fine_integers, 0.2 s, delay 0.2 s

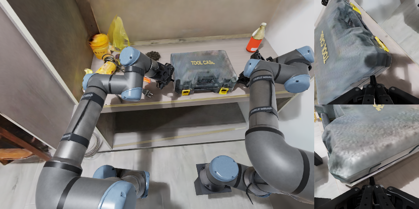R 399 -414 25, 30 57 -77, 89 -46 0, 0. L 405 -75 72, 28 -58 -77, -66 46 -59, 0. Camera -184 24 708, 57 -2 -82, -7 -100 -3
39915,-41406,2517,-22740,-13850,-8270,0,40497,-7509,7155,-12255,26725,-10698,41

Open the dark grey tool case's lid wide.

40383,-42329,4399,-22687,-13896,-8141,47,40805,-6789,7157,-12326,26848,-10697,32
